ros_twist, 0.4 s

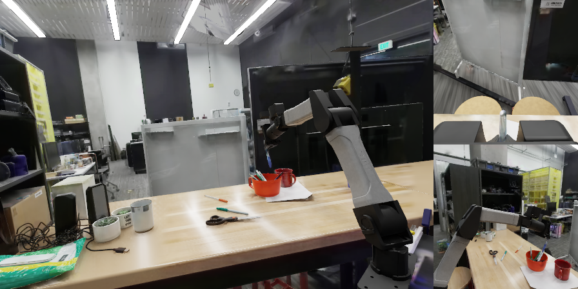R 535 -302 211, 81 -45 -37, -49 -87 0, 8. Camera -109 558 359, 76 -64 -11, -65 -76 -8

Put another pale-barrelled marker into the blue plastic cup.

twist: {linear: {x: -0.070, y: -0.106, z: 0.009}, angular: {x: -0.02, y: -0.08, z: -0.21}}
gripper: {position: 0.002}
